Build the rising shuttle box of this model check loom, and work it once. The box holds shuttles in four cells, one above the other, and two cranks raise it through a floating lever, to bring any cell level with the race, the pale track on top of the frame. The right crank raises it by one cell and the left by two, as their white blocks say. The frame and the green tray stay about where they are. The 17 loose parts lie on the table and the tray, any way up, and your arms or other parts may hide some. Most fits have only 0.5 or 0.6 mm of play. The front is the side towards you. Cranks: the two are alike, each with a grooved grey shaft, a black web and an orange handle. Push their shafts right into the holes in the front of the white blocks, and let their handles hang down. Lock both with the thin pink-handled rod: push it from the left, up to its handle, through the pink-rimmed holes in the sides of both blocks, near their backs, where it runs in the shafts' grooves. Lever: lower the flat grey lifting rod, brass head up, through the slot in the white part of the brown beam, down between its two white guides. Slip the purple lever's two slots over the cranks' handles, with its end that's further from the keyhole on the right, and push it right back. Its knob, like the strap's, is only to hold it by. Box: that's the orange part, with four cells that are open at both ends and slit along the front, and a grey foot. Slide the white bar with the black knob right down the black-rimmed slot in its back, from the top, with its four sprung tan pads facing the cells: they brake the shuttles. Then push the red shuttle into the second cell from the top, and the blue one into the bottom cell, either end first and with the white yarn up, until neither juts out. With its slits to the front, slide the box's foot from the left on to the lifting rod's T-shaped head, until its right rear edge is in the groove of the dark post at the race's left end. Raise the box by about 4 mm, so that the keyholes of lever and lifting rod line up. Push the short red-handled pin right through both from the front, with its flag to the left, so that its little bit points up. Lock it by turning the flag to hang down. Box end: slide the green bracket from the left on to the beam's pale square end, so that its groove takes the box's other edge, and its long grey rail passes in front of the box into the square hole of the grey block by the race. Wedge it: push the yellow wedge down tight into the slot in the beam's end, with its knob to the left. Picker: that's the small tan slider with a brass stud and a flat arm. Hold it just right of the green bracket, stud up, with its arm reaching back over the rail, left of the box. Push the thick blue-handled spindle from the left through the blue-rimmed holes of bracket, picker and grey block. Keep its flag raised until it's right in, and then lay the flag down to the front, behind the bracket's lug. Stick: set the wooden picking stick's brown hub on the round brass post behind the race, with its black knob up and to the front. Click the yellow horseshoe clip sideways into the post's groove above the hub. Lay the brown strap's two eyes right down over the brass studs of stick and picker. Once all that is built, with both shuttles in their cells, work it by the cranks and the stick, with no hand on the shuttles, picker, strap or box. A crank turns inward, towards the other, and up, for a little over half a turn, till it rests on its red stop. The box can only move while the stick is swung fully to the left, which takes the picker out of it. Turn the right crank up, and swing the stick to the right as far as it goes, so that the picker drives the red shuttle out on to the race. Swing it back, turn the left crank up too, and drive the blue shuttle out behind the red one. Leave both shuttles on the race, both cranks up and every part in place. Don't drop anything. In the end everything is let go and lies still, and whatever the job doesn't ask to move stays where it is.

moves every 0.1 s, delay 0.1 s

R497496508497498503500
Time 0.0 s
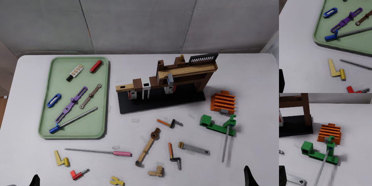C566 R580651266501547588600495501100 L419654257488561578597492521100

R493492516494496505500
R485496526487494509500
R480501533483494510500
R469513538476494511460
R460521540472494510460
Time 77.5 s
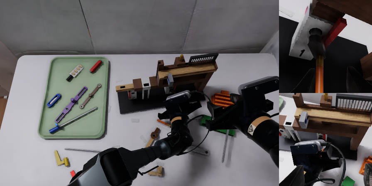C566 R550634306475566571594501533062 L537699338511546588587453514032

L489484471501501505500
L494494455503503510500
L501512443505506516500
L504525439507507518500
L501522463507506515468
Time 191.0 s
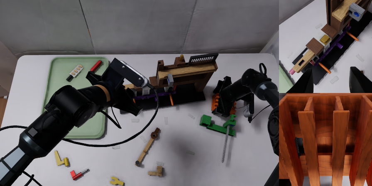C566 R576713336476597505481500402080 L490638317540574554578504437038

R500481502501499500460 L489466491502495497500
R501463503501499499460 L486455488503494495500
R509443499504503500460 L486454485503495495500
R517432494507506500460 L487458485503495495500
R528431487512511500490 L492474490502497497500
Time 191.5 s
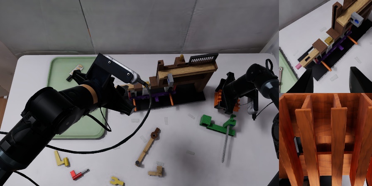C566 R577702336475597507480502402067 L485624313539572558582501443038

R536435481514515500490 L497487495
R540439473517518499490 L501495498
R540441470519519498490 L502496499
R525447481524515495490 L502496500
R511452494529510492490 L502496500
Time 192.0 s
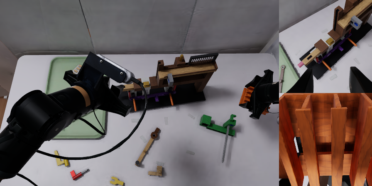C566 R592675326481593532460523411067 L483620311538571560584500445038

R486462515532501489490 L502496500
R468468531534495487490 L502496500
R450472540533489487490 L502496500
R440472541533487488490 L502496500
R434470534532486489490 L502496500
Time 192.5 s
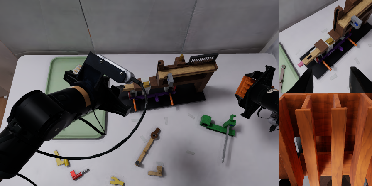C566 R581663333489573567467561428067 L483620311538571560584500445038

R431469527532487490490 L502496500
R429466516531488492490 L502496500
R428465508531488493490 L502496500
R430465498530489494490 L502497500
R432464490530490495490
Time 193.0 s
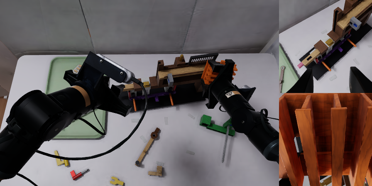C566 R550652339478542588486588455067 L484620311539570560584500445038

R434463481530491497490
R436462475530491498490
R437464471529492499490
R437466469528493500490
R436482482522495499490
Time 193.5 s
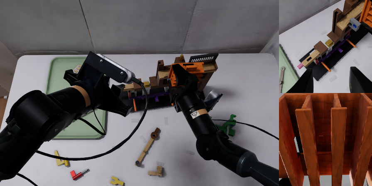C566 R520640329464507593493599490067 L484619311539570560583501445038

R435496496516497498490
R439514516508499497490
R445526528503500496490
R454535531501501496490
R460540530500501496490
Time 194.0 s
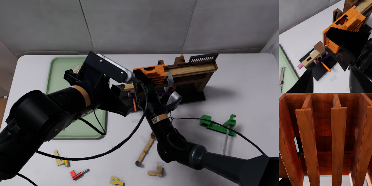C566 R494647331458498591497600501067 L484619311539570560583501445038

R473536524501501497490
R484530520502501498490
R495520514
R502512512504501501490
R503501508504501502490
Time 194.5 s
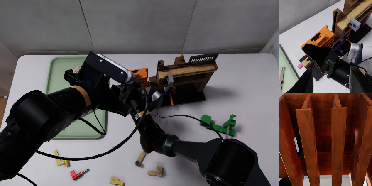C566 R485666339459504591503600496067 L484619311539570560584500445038

R501493505505500502490
R500488503505500502490
R499487502505500501490
R500488502504500501490
R500489503504500501490
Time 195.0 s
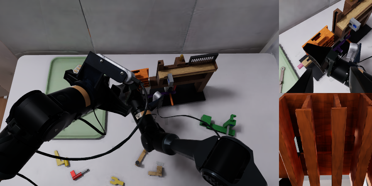C566 R485668340459504591502600497067 L484619311539570560584501445038

R500489502504500501490
R500489502504500501490
R499489502504500501490
R500489502504500501490
R500489502504500501490
R499489502504500501490
R500489502504500501490
R500489502504501501490
R502491503505501503490
R504493503506501504490
R504493503505501504490
R503493502505501502490
R502495501503500500490
R501497501502500500490
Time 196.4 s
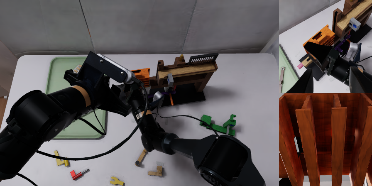C566 R486668340460501591499600499067 L484619311539570560584501445038

R501497501
R501496501
R501496501
R501496501
R500497501
R500497500
R500497500
R500497500
